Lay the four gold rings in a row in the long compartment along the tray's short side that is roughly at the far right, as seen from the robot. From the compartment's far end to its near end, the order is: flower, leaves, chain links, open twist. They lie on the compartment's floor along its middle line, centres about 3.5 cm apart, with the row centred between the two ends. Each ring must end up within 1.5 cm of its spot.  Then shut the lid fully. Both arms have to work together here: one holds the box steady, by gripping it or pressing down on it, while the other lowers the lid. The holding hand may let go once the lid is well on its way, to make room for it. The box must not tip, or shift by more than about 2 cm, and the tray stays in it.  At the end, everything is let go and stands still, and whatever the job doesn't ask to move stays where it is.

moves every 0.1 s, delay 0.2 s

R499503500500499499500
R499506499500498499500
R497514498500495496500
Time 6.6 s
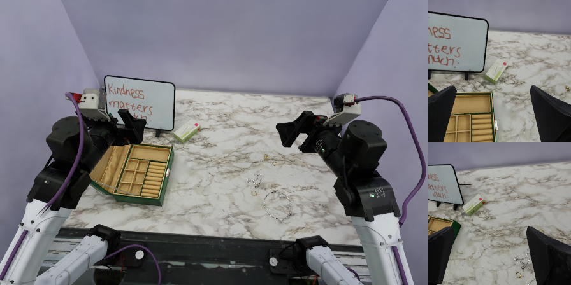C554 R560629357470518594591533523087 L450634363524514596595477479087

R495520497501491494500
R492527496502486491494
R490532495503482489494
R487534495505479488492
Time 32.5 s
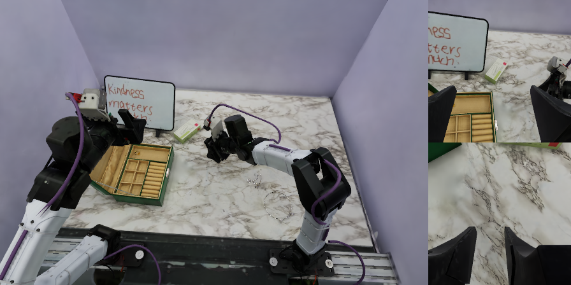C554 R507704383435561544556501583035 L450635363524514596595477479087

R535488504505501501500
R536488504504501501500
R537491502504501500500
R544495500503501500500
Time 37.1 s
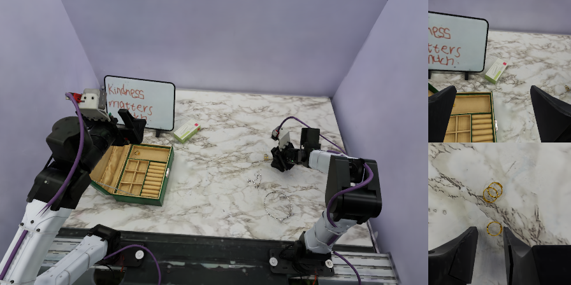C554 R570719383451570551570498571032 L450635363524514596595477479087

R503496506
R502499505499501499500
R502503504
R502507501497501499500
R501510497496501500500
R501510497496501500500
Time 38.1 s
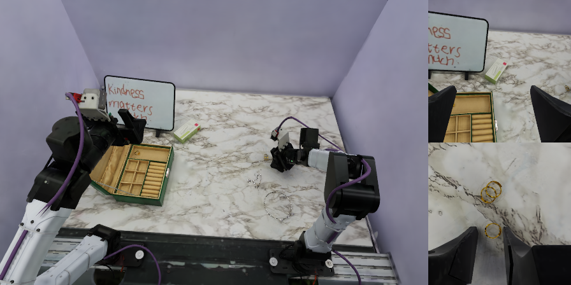C554 R570722383451572549570500571032 L450635363524514596595477479087

R501504499
R502504499
R502504499
R501504499
R501504498
R501504497
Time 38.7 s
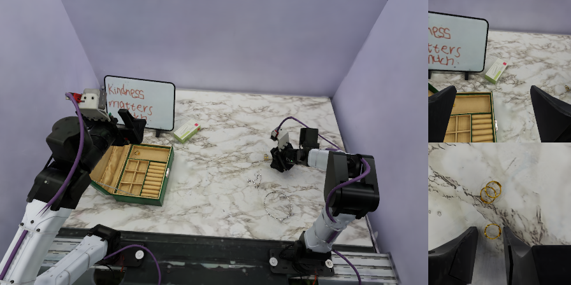C554 R570722383451572549570500571032 L450635363524514596595477479087

R501504496
R501504496
R501503496
R502503497
R502503497
R501503497
R500503497
R500503497
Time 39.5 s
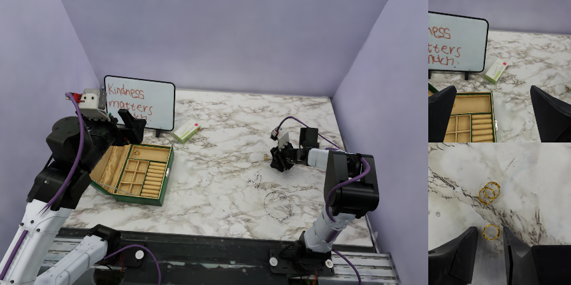C554 R570722384451572549570500571032 L450635363524514596595477479087

R501503497498500500494
R501503497498500500494
R500503496498500500488
R499503496498500501488
R499503496499500501488
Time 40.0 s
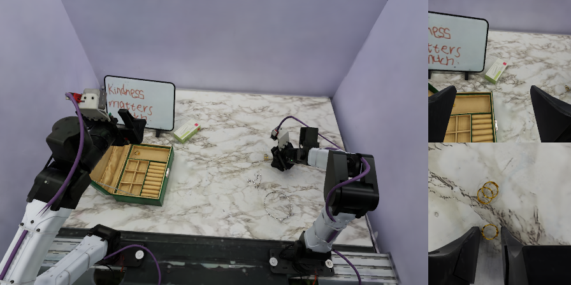C554 R571722384451572549571500571024 L450635363524514596595477479087

R499503496499499501489
R498503495499499501494
R499503496499499501494
R499499496500499501494
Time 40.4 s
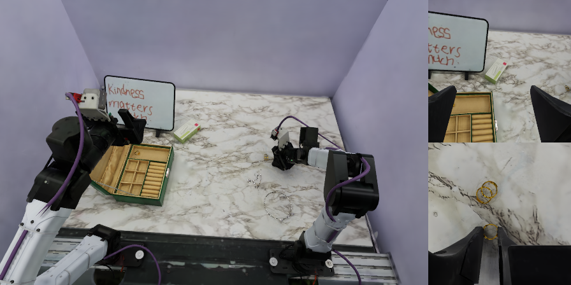C554 R571722384452573549571500570019 L450635363524514596595477479087

R499494498501499500504
R499482500505500500500
R499470504509500500500
R490456506514498500500
R480442512519497501500
R466444515519495503500
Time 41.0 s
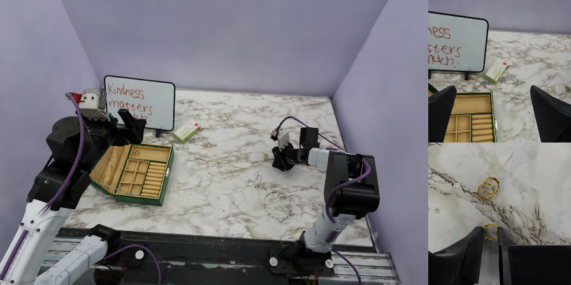C554 R571721382453574548572500570019 L450635363524514596595477479087

R453453513515494504500
R447465509511494505500
R461471511510496504500
R462468514511497505500
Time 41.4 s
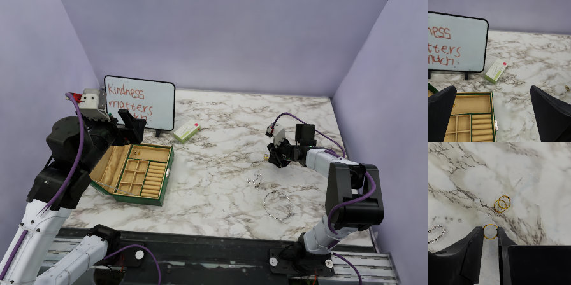C554 R561713382450571550567495574019 L450635363524514596595477479087

R461465517513497506500
R451462517513496506500
R457461519514496507500
R457459522514496507500
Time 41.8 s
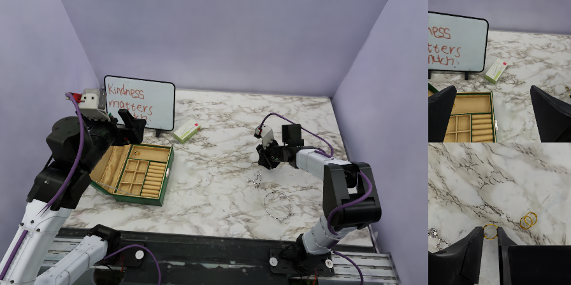C554 R551714379448572546565498576019 L450635363524514596595477480087

R456458524515497508500
R447458523514496508500
R452462521514496508500
R453463521513496509500
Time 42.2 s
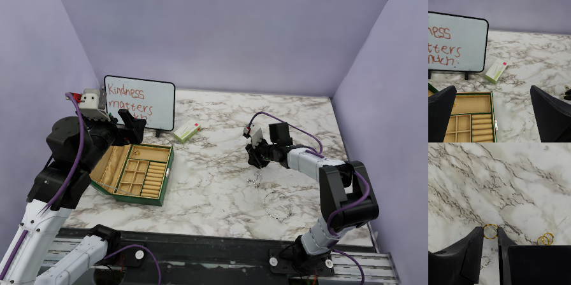C554 R540711379446571545562497579019 L450635363524514596595477480087

R453462521512497509500
R445459521513496510500
R451459520513496510500
R451460518512496510500
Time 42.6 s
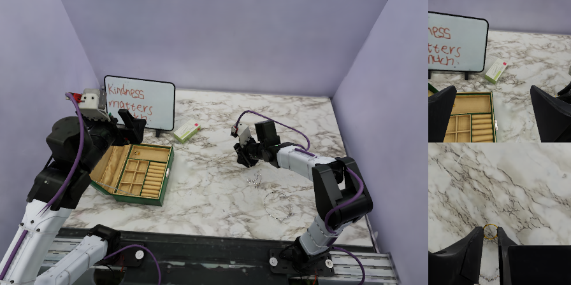C554 R529710379444571543558498581019 L450635363524514596595477480087

R451461518512496510500
R442459518512495511500
R449461515511495510500
R450461514511496511500
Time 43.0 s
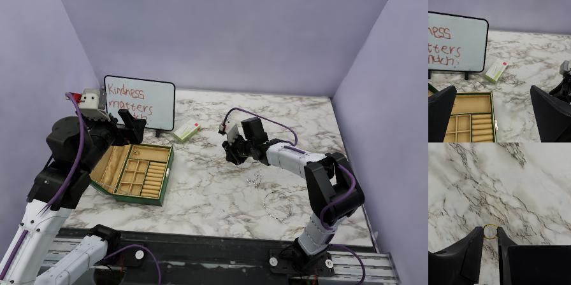C554 R518708380441569541555497584019 L450635363524514596595477480087

R449460515510496511500
R442459514510495511500
R449460512510496511500
R450461509509496511500
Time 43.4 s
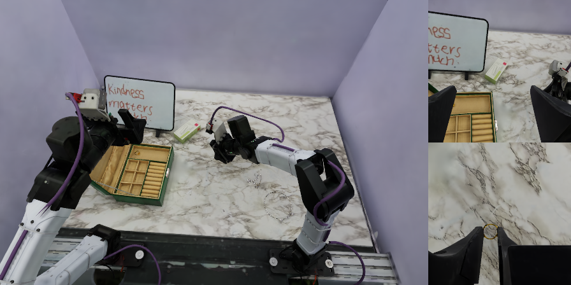C554 R507706381438568539551497586019 L450635363524514596595477480087

R450462508508496511500
R442460510508495511500
R449461509508495511500
R450463506507495511500
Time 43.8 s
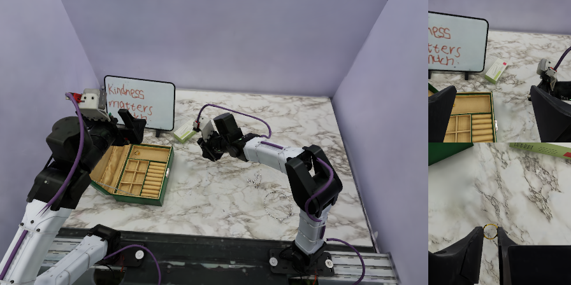C554 R495704381435566538548497588019 L450635363524514596595477480087

R450463506507495511500
R442462507507494511500
R450463505507495511500
R450465503506495511500
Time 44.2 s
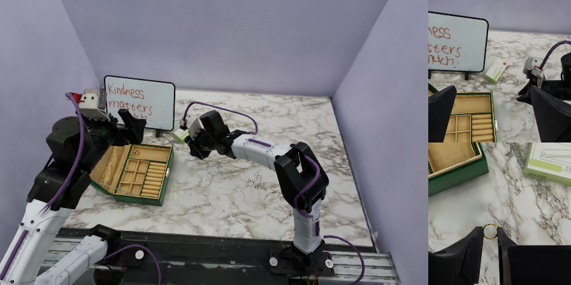C554 R484703382432565535545498589019 L450635363524514596595477480087

R450467503506495511500
R441466506506495512500
R450467504507495511500
R450469501506495511500
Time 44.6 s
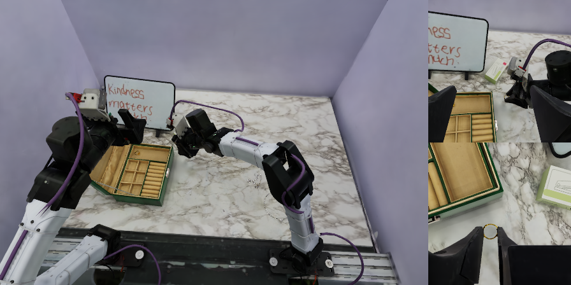C554 R472702382430563532541499591019 L450635363524514596595477479087

R449468502506495511500
R440466505506494513500
R450467504506495512500
R451470500505494511500
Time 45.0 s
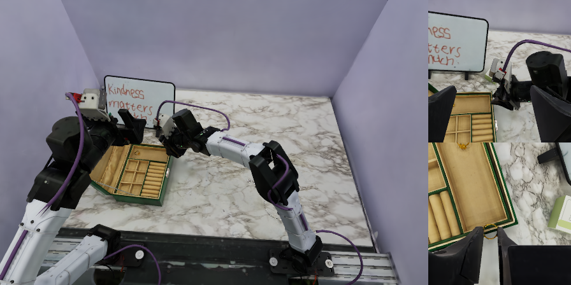C554 R460703383427562530537499593019 L450635363524514596595477479087

R450470499504494511500
R448466502505494512500
R453475498505494512500
R462486495504494510500
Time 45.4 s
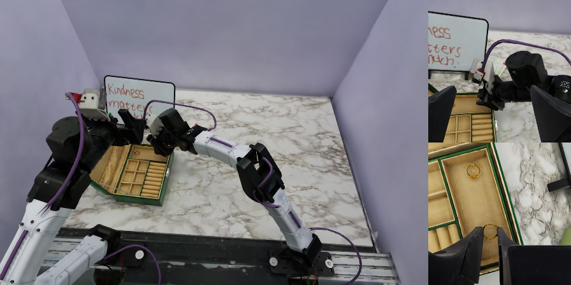C554 R449704384425560528534499594019 L450635363524514596595477480087

R471486496504496510500
R475481499504497511500
R479471501505497512500
R479463502506497513500
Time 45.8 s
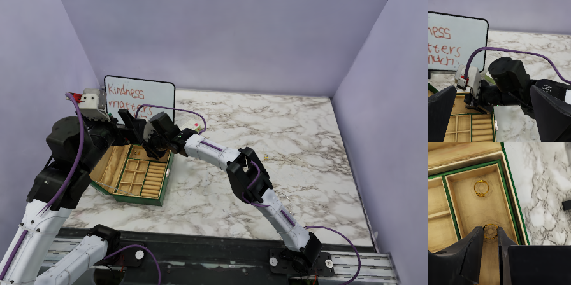C554 R444712383426562525532500595019 L450635363524514596595477480087

R479463502506497513500
R479463502506497513500
R479463502506497513500
R480464502506497512500
R482467501505497511500
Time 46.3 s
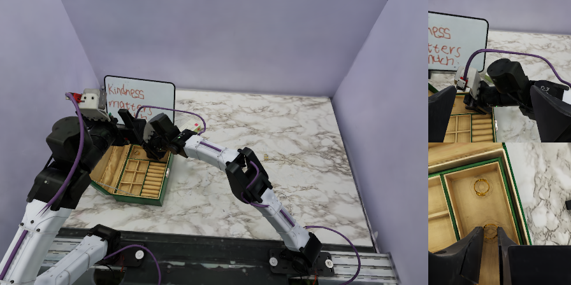C554 R444711383425561525532500595019 L450635363524514596595477480087

R486470502505498509500
R491479503503499507500
R497490503502500503500
R500500503
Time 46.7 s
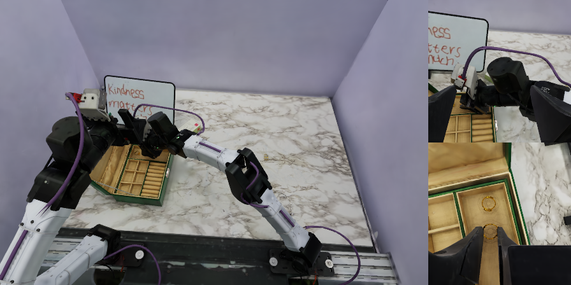C554 R439706383420554525530499596019 L450635363524514596595477480087

R502507502500500499500
R503511501499500498500
R504513501498501497500
R505516501498501496500
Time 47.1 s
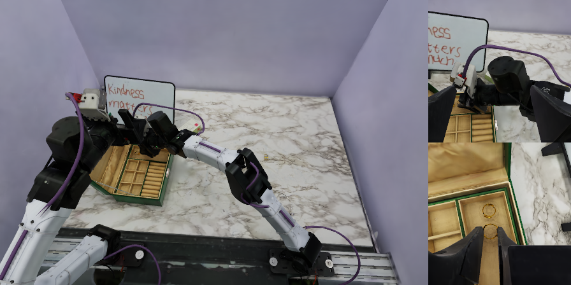C554 R438705383419552525529499596019 L450635363524514596595477480087

R505519501498501496500
R505522501498501495500
R505524501498501495500
R505526501497501495500
R506527500497501495500
R506525500497501495500
R506523500498501495500
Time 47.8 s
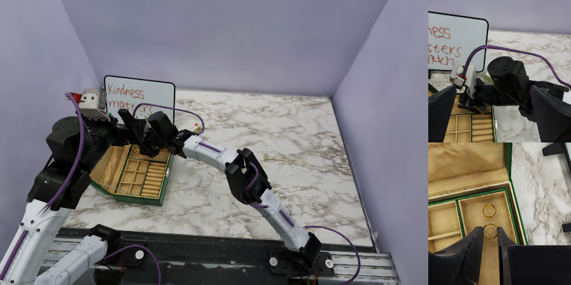C554 R438706383419553525529500596019 L450635363524514596595477480087

R506522501498501495500
R506522501498501495500
R506522500498501495500
R506522500498501495500
R506520501498501496500
R505516501498501496500
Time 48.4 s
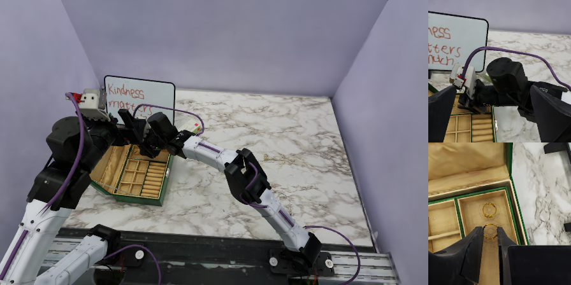C554 R438708383419554525529500596019 L450635363524514596595477479087

R505509501499501497500
R504504501
R504501502
R504501501
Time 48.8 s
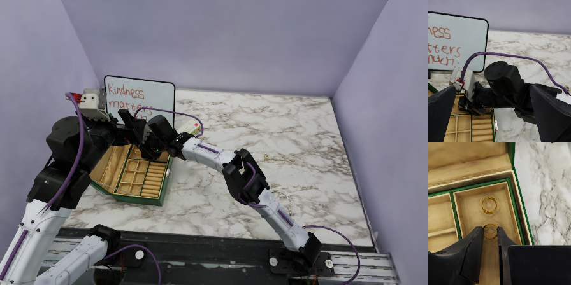C554 R439712383420555524529501596019 L450635363524514596595477479087

R504501501
R503501501
R503501501
R503501500
R503501500
R502501499
R502501499
R502501499
R502501500
R502501500
R502501499
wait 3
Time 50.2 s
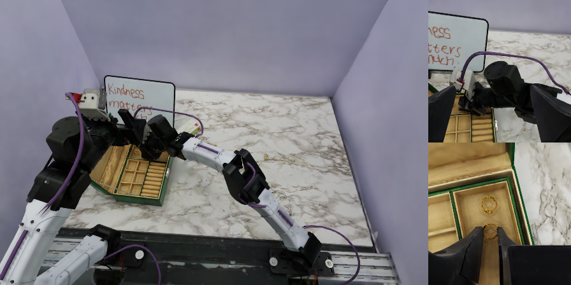C554 R439712383421556524529501596019 L450635363524514596595477480087

R501501499500500500514
R501501499500500500507
R501500499500500500505
R500500500
hold
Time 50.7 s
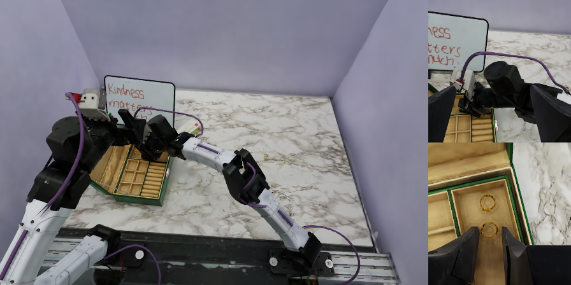C554 R439712383422557525530500595026 L450635363524514596595477480087

hold
R499500498
R499496498
R499491498500499502500
R499478499502499503500
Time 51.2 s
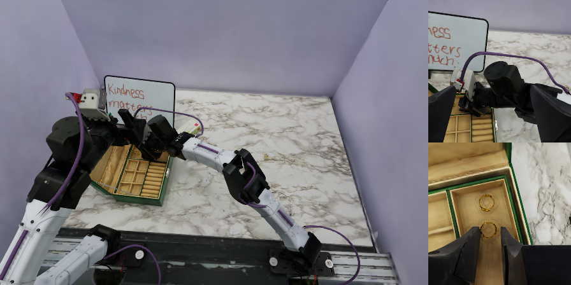C554 R439712383422557525530500595026 L450635363524514596595477480087

R498465500503499505500
R503448502504501508500
R508431505507503511500
R519432508506507511500
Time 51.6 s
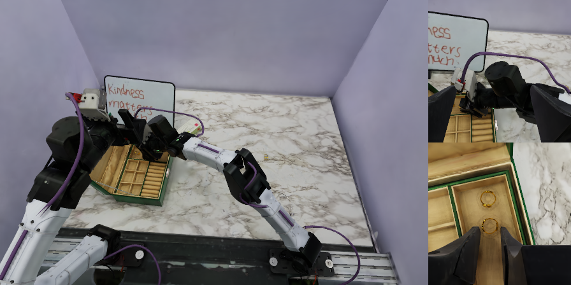C554 R442711381423559524531501595026 L450635363524514596595477480087

R526437513506511511500
R532449520505514510500
R522461522505513510500
R522468523505513509500
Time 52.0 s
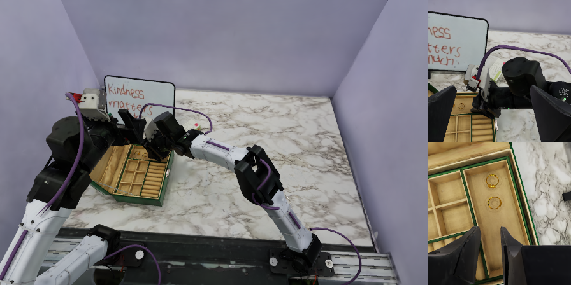C554 R452702379424559528535502594026 L450635363524514596595477480087

R523469521505514509500
R530469519505515508500
R520463518506512509500
R520459523507513510500
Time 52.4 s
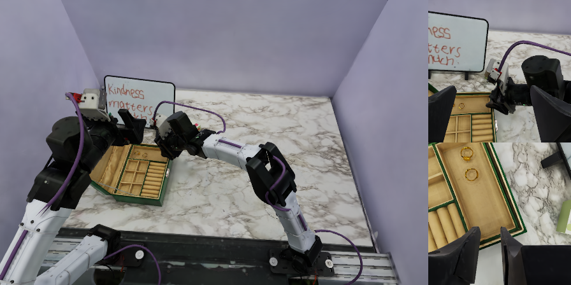C554 R464704380430563534546503589026 L450635363524514596595477479087

R522462524507514510500
R531470521505516508500
R522472520505514508500
R522472522506514508500
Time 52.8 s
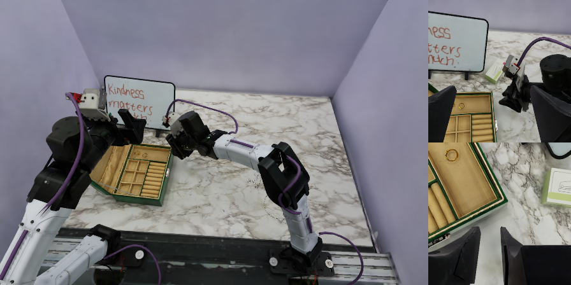C554 R475702381436564541556504583026 L450635363524514596595477480087

R523474522506513508500
R531479521505514507500
R523477521506512508500
R523476523507513508500
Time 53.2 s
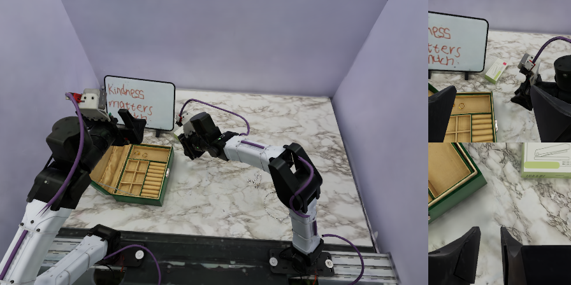C554 R487703382442567546565504576026 L450635363524514596595477480087

R523476522507513508500
R530480522506515506500
R522478522507513507500
R524479524507514506500
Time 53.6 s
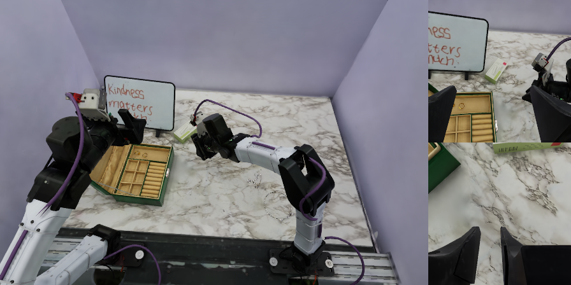C554 R498705383448569551573505568026 L450635363524514596595477480087

R526481523507514506500
R532484522506515505500
R525482522506512505500
R525481524507513505500
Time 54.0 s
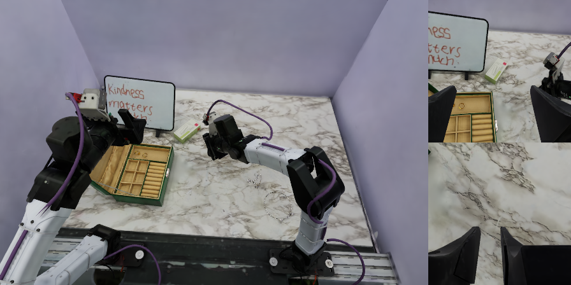C554 R509706384456571555581505558026 L450635363524514596595477480087

R526483523507513505500
R534488521505515504500
R527486521506513504500
R528485523506513504504
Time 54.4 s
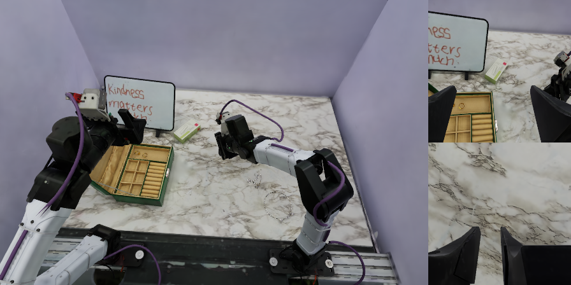C554 R520708386464573558587504549026 L450635363524514596595477480087

R529486521506513503500
R536489521505514502500
R529488520506512502500
R530489520505513502500
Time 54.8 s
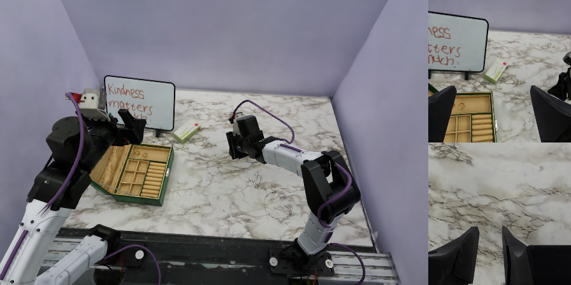C554 R531709388471574561592504538029 L450635363524514596595477480087

R532490518504513501500
R537492519504515501500
R542496519503516500500
R540499519504516500500
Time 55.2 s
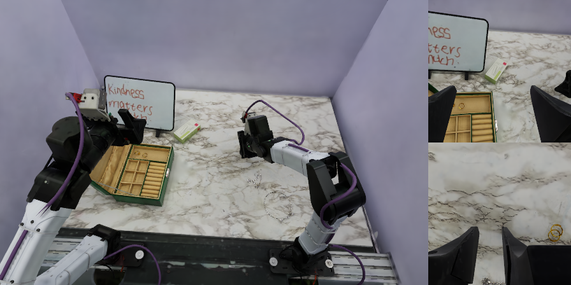C554 R542710389480576562596503527029 L450635363524514596595477480087

R531498517504513500500
R525499517504511500500
R520499518505509501500
R517500518505509501500
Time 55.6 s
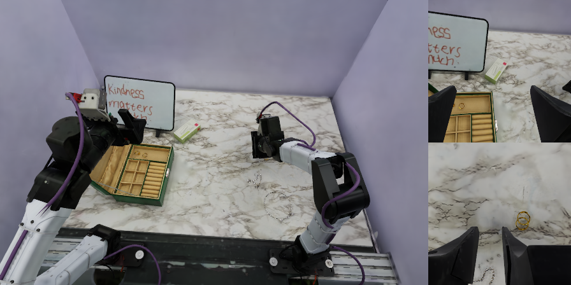C554 R554713390489578562599502515029 L450635363524514596595477480087

R514501517505507501500
R510500518506507501500
R508500519506506501500
R508501519506506500500
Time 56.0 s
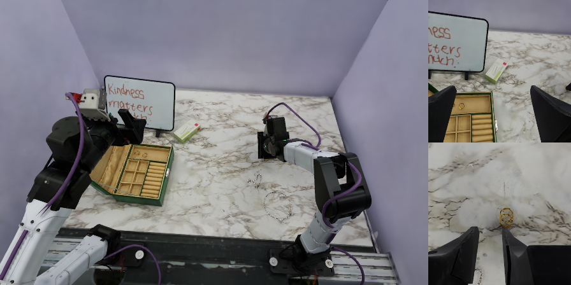C554 R559715390493579561600502509029 L450635363524514596595477480087

R508502519506505500500
R507502519506505500500
R506502519506505501500
R506501519506505501500
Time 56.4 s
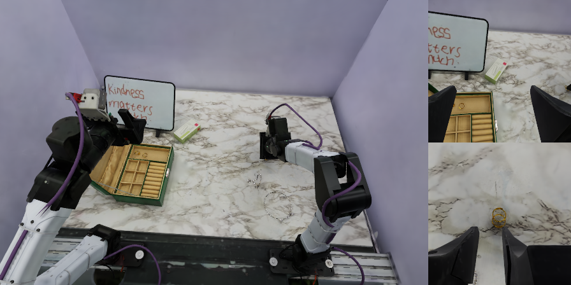C554 R562716390495579561600501506029 L450635363524514596595477480087

R504499519506504501500
R502498518506504501500
R501497518506503501500
R500497518506503501500
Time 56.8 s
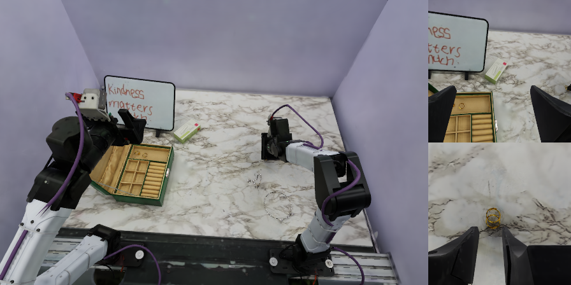C554 R563717390496579561600501505029 L450635363524514596595477480087

R500497518506503500500
R500497518506503500500
R500496517506502501500
R499493516506501501500
R498490514506501501500
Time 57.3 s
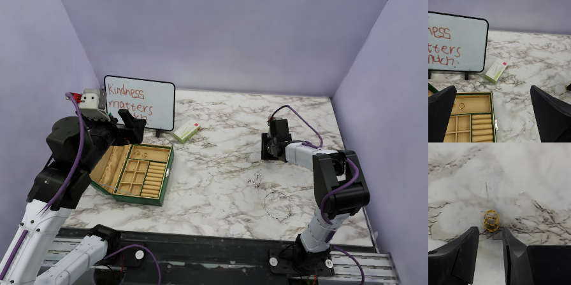C554 R564719391498579561600500503029 L450635363524514596595477480087

R498491510504500501500
R498493507
R498495504
R499498501
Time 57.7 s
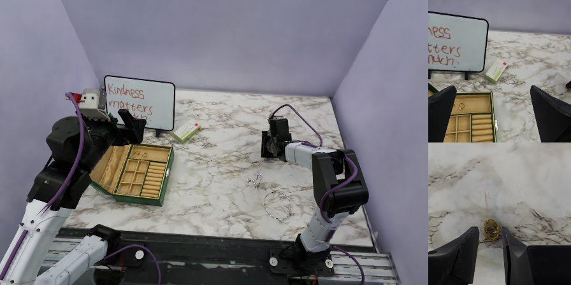C554 R563717394498576565600501502029 L450635363524514596595477480087

hold
R500501498
R500501498
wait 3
R499501498
R499501498
R499501498
R499505498
R499509498497500499500
R500513497496500499500
R500515496496500499500
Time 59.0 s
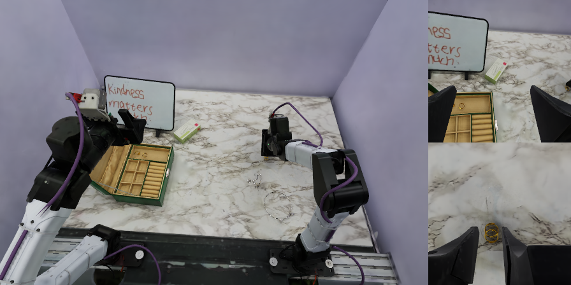C554 R564717395498576565600501502029 L450635363524514596595477480087

R499512496496500499500
R499510497497500499500
R499510497497500499500
R499511497
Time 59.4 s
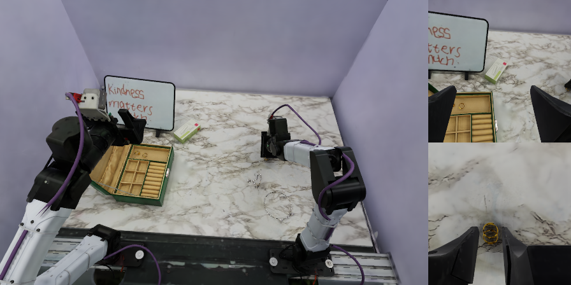C554 R564720394499578562600500502029 L450635363524514596595477480087

R499510497497500500500
R499508497
R499506498
R499505498
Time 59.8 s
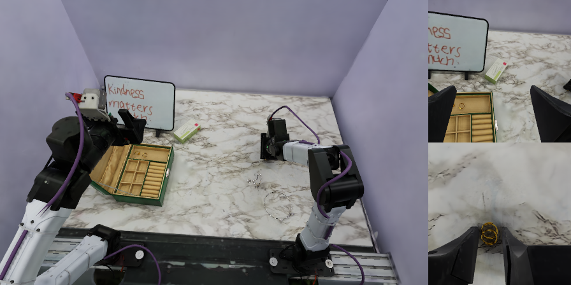C554 R564722393499579561600500502029 L450635363524514596595477480087

R499505498
R499505498
R499505498
R499505498
R499505498
R499505497
R500505497
R500505497
R501505496
R501505496
R501505496
